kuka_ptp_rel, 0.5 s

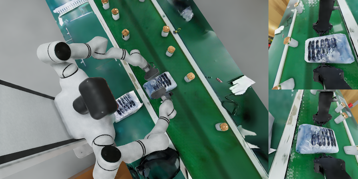R joints 51 112 -135 -33 -104 -31 101, 445 -78 16, 34 33 -88, 93 3 37, 0. L joints -45 -118 115 37 130 36 -109, 442 73 13, 36 -31 -88, -93 -3 -37, 0. Camera 141 -155 1223, 9 17 -98, 88 -47 0

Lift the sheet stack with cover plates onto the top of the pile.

R: PTP_REL {A1 5.87, A2 -15.34, A3 0.77, A4 -22.51, A5 -1.15, A6 -18.77, A7 19.57}
L: PTP_REL {A1 -5.00, A2 13.15, A3 1.03, A4 21.93, A5 -4.82, A6 23.09, A7 -15.81}
